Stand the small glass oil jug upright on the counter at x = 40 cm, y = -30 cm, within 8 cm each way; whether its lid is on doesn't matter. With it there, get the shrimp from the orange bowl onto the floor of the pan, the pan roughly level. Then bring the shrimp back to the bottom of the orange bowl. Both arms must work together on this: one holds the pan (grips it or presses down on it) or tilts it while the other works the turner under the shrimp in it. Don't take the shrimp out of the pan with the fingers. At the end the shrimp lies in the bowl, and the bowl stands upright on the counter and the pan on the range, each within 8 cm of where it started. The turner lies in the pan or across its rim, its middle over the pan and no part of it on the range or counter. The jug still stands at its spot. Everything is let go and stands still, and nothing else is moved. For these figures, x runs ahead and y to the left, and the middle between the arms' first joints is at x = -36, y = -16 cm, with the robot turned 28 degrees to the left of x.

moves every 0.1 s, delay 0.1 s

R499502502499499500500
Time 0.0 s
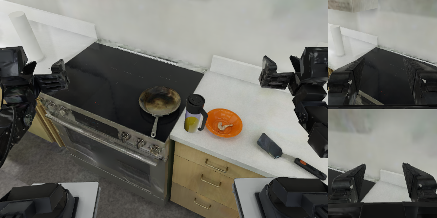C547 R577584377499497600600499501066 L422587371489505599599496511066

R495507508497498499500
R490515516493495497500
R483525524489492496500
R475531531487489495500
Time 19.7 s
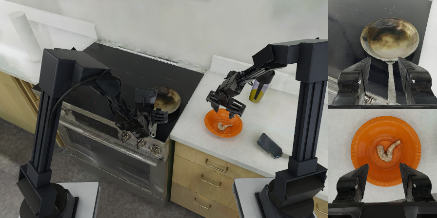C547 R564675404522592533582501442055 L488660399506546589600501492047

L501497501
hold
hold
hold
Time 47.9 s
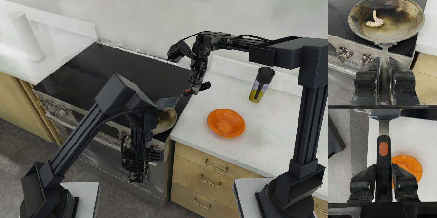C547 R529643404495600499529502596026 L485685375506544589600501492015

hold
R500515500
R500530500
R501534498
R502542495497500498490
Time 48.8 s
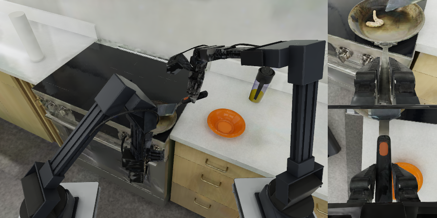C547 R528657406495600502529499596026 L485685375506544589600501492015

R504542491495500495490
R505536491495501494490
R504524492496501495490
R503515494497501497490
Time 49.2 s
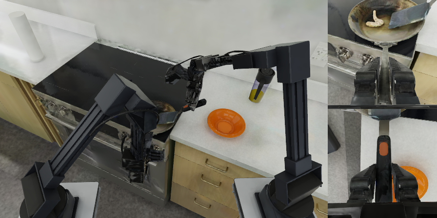C547 R529667405499600500529500596026 L485685375506544589600501492015

R502510495
R502509495
R498512497498500500490
R493514498499500501490
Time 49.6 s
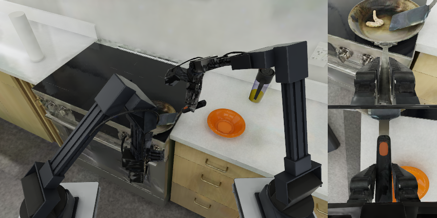C547 R529668405500600499529501596026 L485685375506544589600501492015

R489514500500500502490
R487513501500500503490
R487512502500500503490
R487512502500501503490
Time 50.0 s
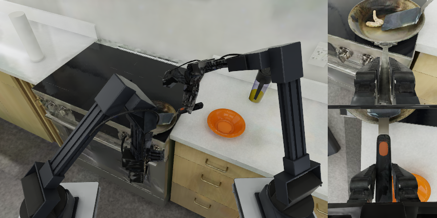C547 R526671405498600500529501596026 L485685375506544589600501492015

R488513501499500503490
R487514501500500504490
R488514501500500504490
R488514501500500504490
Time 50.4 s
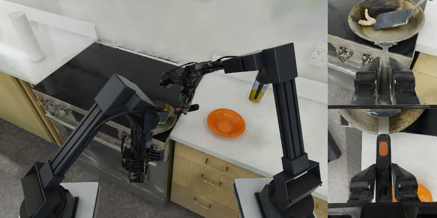C547 R521674406493600501529501596026 L485685375506544589600501492015

R489514501501500504490
R491515500501500504490
R493515499501500505490
R495515499500500506490
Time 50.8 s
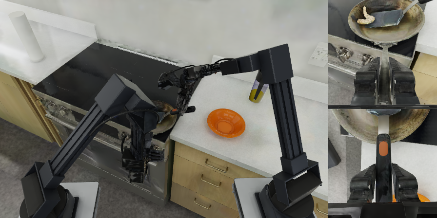C547 R518677408488599503529500596026 L485685375506544589600501493015

R497517497500500507490
R500518496500501508490
R502512495502502511490 L501500500500500500488
R502505494503502514490 L501500500500501500487
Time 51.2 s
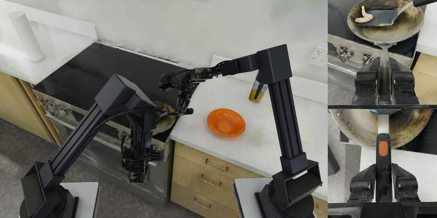C547 R516681409478597506527500596026 L485685375506544590600501493014

R507494494502502513490 L501501500500501500487
R511482495502503512490
R515477496503503511490
R516477496503504510490
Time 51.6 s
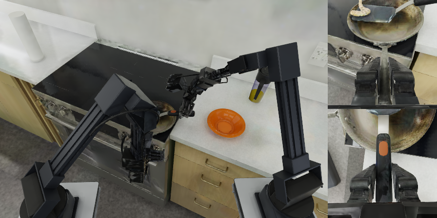C547 R517679407464593508525501597026 L486685375507544589600501492013

R511486496501504506490
R507493496499503503490
R504498496
R503499496
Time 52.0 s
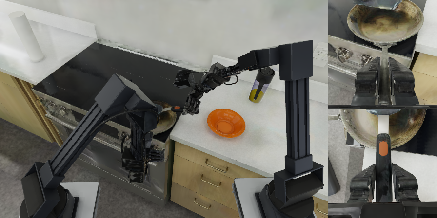C547 R519674407458590512528501596026 L486685375507544590600501492013

R503500496
R503500496
R502499497
R502499499
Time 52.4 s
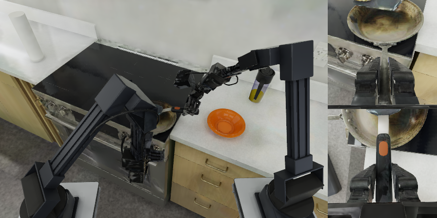C547 R520674406458590511528502596026 L486685375507544590600501492013

R502500500
hold
hold
hold
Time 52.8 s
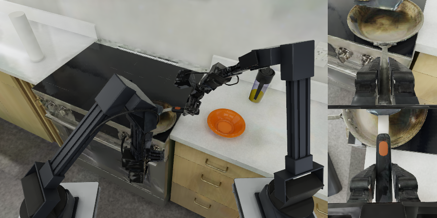C547 R520674406458590511529502596026 L486685375507544590600501492013

hold
R515499496500501500490
R529497492500502500490
R532498492500503500490
R535498492500504501490
R536499489500504500490
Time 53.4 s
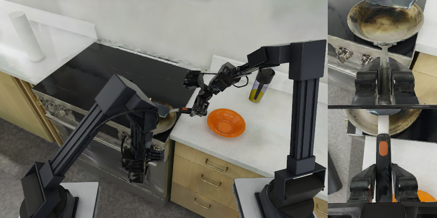C547 R529673404458590512530502595026 L486685375507544590600501492013

R531500489499503500490
R533501490499503500490
R535502488499503500490
R539503486499504500490
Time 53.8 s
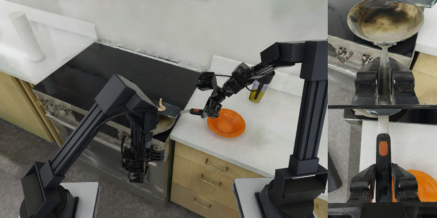C547 R541672401458590514533501594026 L486685375507544590600501492013

R527502490499503500490
R527503490499503500490 L503499510
R530504488 L506499520
R537504486499503500490 L509499529
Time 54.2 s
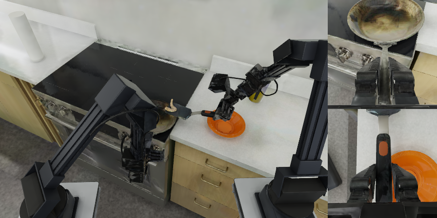C547 R552672398459590515536501593026 L486686376507545589600502491013

R529504489498504500490 L508497524
R528504489498503500490 L509496524
R530505487498502501490 L509496527
R538505485498503501490 L512495532
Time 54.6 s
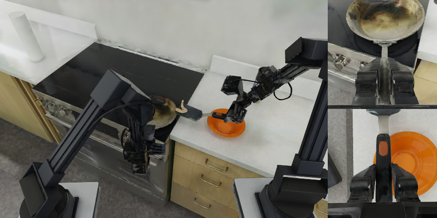C547 R563672396460590517539501592026 L487686383506545589600502492012

R529505488498503500490 L509496525
R528504488498502500490 L509495524
R529505487498501500490 L510496526
R537505485498502500490 L512495529
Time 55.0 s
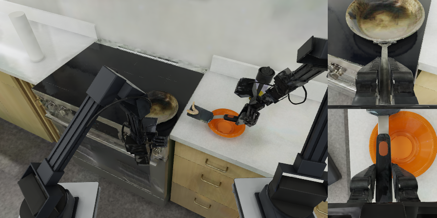C547 R574672393460590518542501591026 L489686392507546589600502492012

R529505488498503500490 L508496522
R527506487498502501490 L507496518
R529506486498502501490 L507497517
R536507483498503501490 L507497519
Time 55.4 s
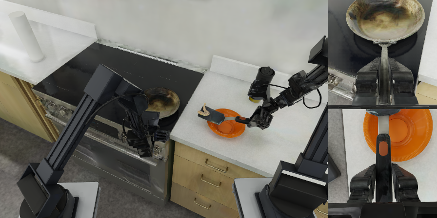C547 R586672390461590519545500589026 L491686398507546589600501492012

R528507487498502501490 L505497514
R528507488498502501490 L504497509
R530508488498502501490 L503497505
R537508487498503501490 L503497505
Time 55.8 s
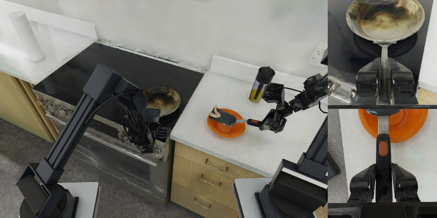C547 R597672386462590521548500588026 L492686401507545589600501492012

R529508490498502501490 L503497504
R525508492495502497490 L503497504501500500535
R523510493492501493490 L503498503501500500535
R514509496490501489490 L502497502501500500527
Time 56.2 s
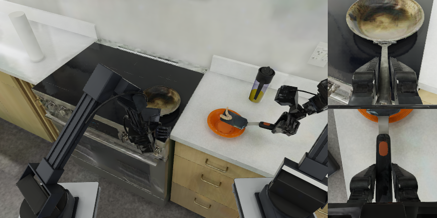C547 R608673384465592520551501586026 L492686402507545589600501492028

R503507500490500487490 L502497502501500500508
R494501504491498487490 L501498501
R490495507492497487490 L501498501
R491492507492497487490 L501487500
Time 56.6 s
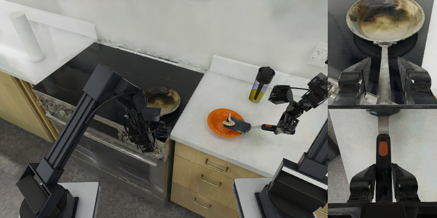C547 R610674383480597510554502584026 L492686402507545589600502492046

R492490507492497487490 L501476500
R493488508492497487490 L501466500
R492487509492497487490 L500465498
R492487509492497488490 L497462494
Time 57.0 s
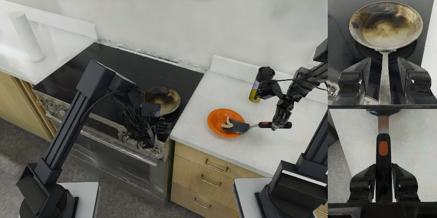C547 R607670384495600500554502584026 L492679403506544589600502492046

R493486509492497488490 L494459491
R496491507495498492490 L495471491
R496492507496498492490 L494472489
R497491507496499492490 L491469487
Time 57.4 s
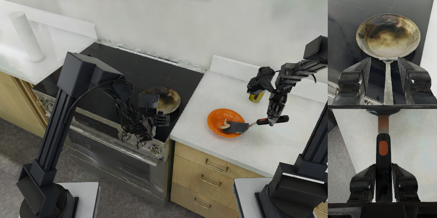C547 R604666386507599492553503585026 L490668402506544589600502493046

R497493507496498494490 L493472489
R497490507496498494490 L497484492
R499488505496499492490 L499495494
R500486504496499493490 L500499495
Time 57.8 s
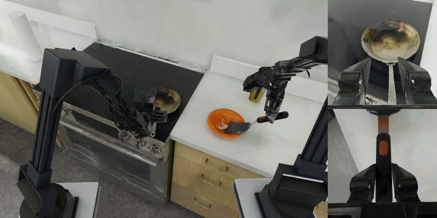C547 R603662387514598488553503585026 L487660400506544590600501493046

R503485503498498494490 L501499496
R509482500500499499490 L502499496
R512481498502499502490 L502499497
R511486498502500502490 L501500498
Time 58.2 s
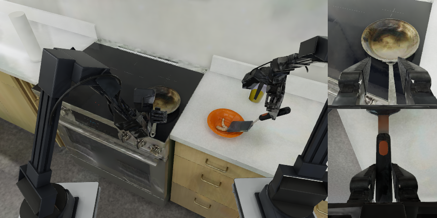C547 R604657386518597486552503585026 L488660399506545589600501492046

R511490497503501503490
R509493495503500505490
R509494494503500505490
R509496494502501505490
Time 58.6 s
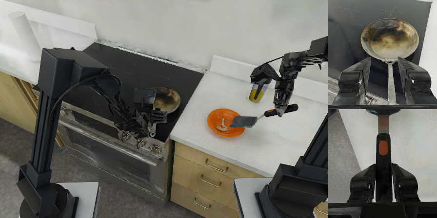C547 R607652385514599490552501585026 L488660399507545589600501492046

R507497496502500504490
R505498495501500504490
R505499496501500503490
R506499495501500503490
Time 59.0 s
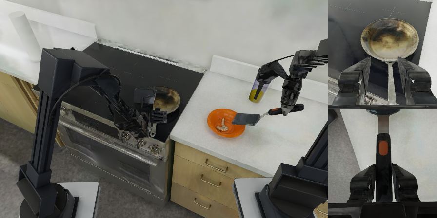C547 R610649384508599494552501585026 L488660399507545589600501492046

R505500496
R503502497
R501504499
R501504499
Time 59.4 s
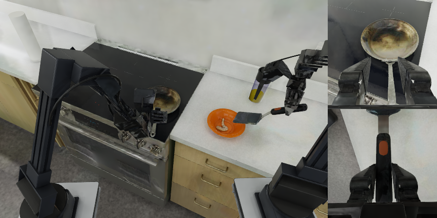C547 R611648383506600495552501585026 L488660399507545589600501492046

R501503499
R501504499
R501503500
R500503499
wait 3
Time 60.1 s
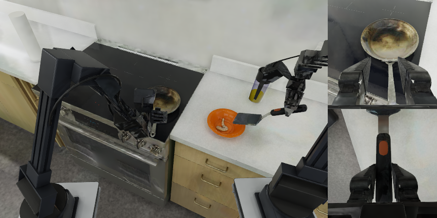C547 R611649383506600494552502585026 L488660399507545589600501492046

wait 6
R487502508502499504490
R474505515504498508490
R465506521505497510490
R473503517504497507490
R473502519505497507490
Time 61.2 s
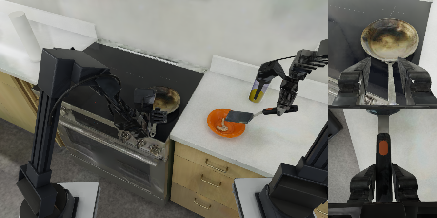C547 R604651386498600496551504586026 L488660399507545589600501492046

R469502523506497508490
R462503526507497509490
R472501520505497506490
R473501520505498506490
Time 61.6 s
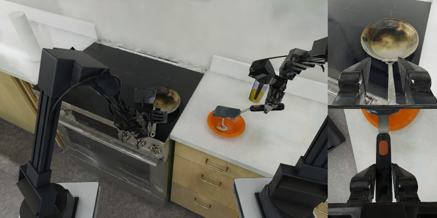C547 R593653391489599501548505588026 L488660399507545589600501492046

R470502523506498508490
R463503527507497509490
R472500520505497506490
R472501520505498506490
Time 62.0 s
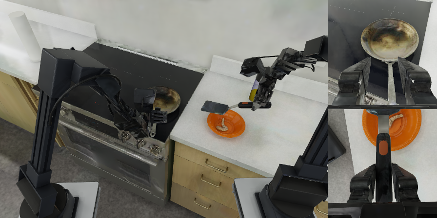C547 R584655396480598505545505589026 L488660399507545589600501492046

R469502523505498507490
R462503527506497508490
R471500520505497506490
R472501519505498505490
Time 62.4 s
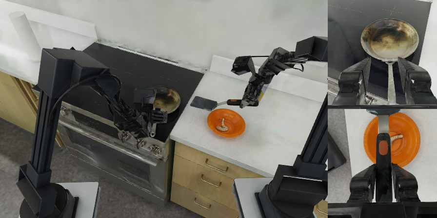C547 R574657402472596507543506590026 L488660399507545589600501492046

R469502522505499506490
R462504526505498507490
R471501520504498505490
R471501520504498504490
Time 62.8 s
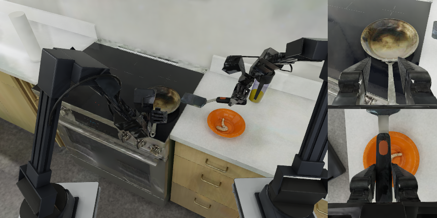C547 R564660407466593510541506591026 L488660399507545589600501492046

R468502522504498504490
R461503525505498505490
R470500518504498504490
R471500519504499504490
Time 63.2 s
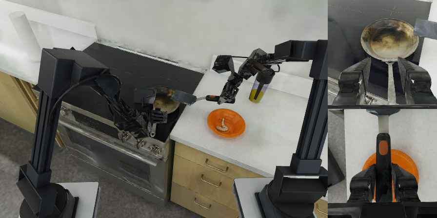C547 R554663412461592511539505592026 L488660399507545589600501492046

R469502522504499505490
R462504525505498505490
R469500518504498504490
R469499519504499504490
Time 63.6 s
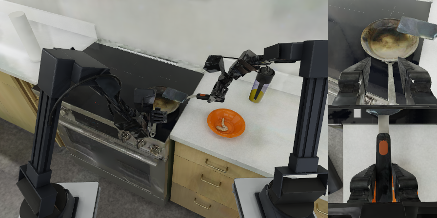C547 R545666417457589513538505592026 L488660399507545589600501492046

R467501523504499504490
R461503525505499505490
R469499518504499504490
R469498518503499504490
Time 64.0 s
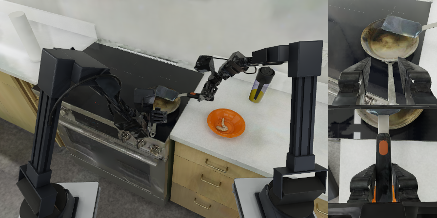C547 R535669423453587514536504593026 L488660399507545589600501492046

R467499523504499504490
R461500525504499505490
R468497518504499504490
R468497518504499505490
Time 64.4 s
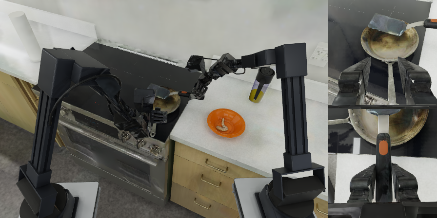C547 R526672428450585515535504594026 L488660399507545589600501492046

R466499522504499505490
R461501525505499506490
R469497517504499504490
R474504513503499503490
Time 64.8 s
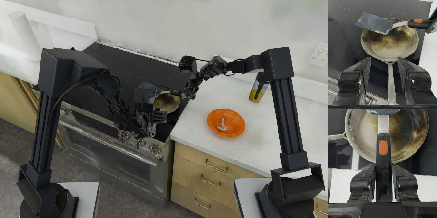C547 R517676433446583516534503594026 L488660399507545589600501492046

R479509514503500503490
R483510513503500503490
R486507510504500503490
R489504508504500502490
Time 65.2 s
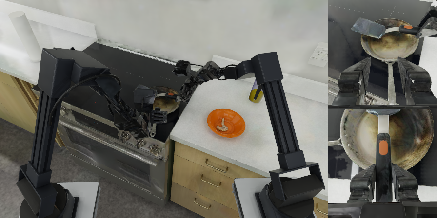C547 R513683435445582516533504594026 L488660399507545589600501492046

R490503507503500502490
R490500506503500502490
R490495506503499502490
R491493506503499501490
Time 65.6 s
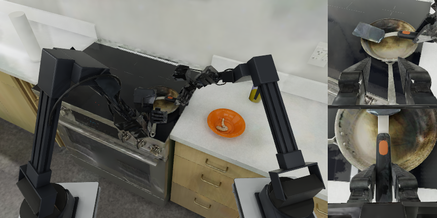C547 R512689435445582517534504594026 L488660399507545589600501492046

R491494506503499501490
R491495506503499501490
R491496506503499501490
R491496506503500502490
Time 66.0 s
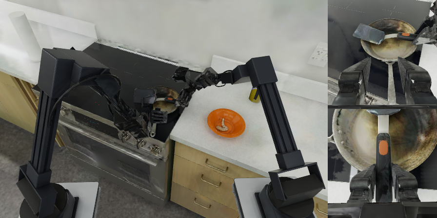C547 R512691436445582517533504594026 L488660399507545589600501492046

R491494505503500502490
R491491506
R491491505
R492491504
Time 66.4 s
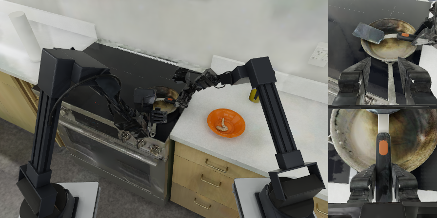C547 R512692436444581517534503594026 L488660399507545589600501492046

R492491504
R492491504
R493491503
R495493503
R497493504
R499494504
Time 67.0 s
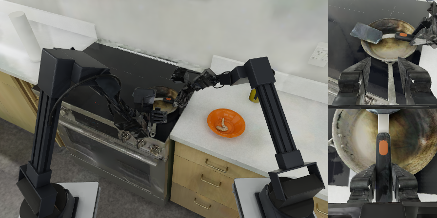C547 R510691436444581518533503594026 L488660399507545589600501492046

R500495503
R500495502
R500496502
R500496502
R500497501
R500497501
R500497502
R500498501
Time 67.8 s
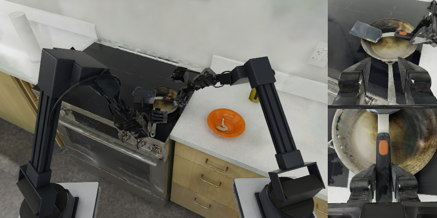C547 R510690437443580518533502594026 L488660399507545589600501492046

hold
hold
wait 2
R501500500500500500519
R501500500500500500519
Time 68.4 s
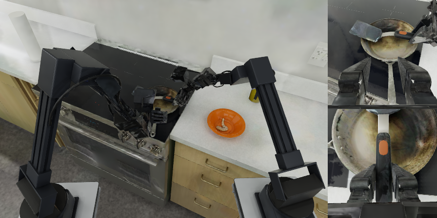C547 R510690437443580519533502594027 L488660399507545589600501492046

R501500500499500500516
R501502499
R501502499
R501503500
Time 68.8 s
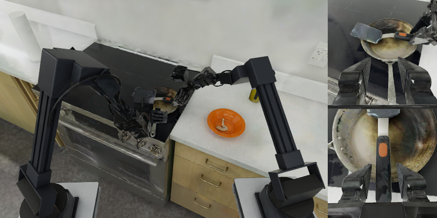C547 R510689437443580519533502594044 L488660399507545589600501492046

R501503499
R501492499
R500480498
R501469499
R503466498
